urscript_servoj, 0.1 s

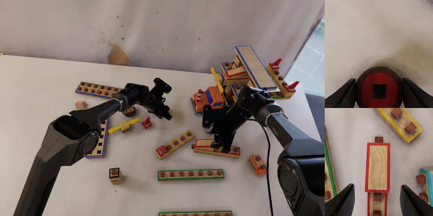R joints 14 117 -86 18 64 -86, 386 -162 91, -1 26 -97, 100 -2 -2, 49. L joints -23 141 -112 -15 36 25, 534 38 24, 40 -31 -86, -63 -78 -2, 51. Camera 2 -36 733, 60 8 -79, 13 -99 0
servoj([0.2391, 2.0396, -1.5074, 0.3155, 1.1146, -1.4986]) # right
rq_move(131) # right
servoj([-0.4039, 2.4586, -1.9634, -0.2533, 0.6339, 0.4400]) # left
rq_move(125) # left

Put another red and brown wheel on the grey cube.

rq_move(128) # right
servoj([-0.3954, 2.3933, -2.0079, -0.2454, 0.7042, 0.4363]) # left
rq_move(228) # left
